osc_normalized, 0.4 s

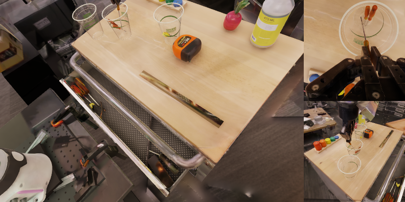R 581 177 133, 10 -2 -100, -38 92 -6, 11. Camera 320 -372 451, 20 46 -86, 71 -68 -20

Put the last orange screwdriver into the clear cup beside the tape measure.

[-0.023, -0.021, -0.070, -0.006, 0.004, -0.004, 1.00]
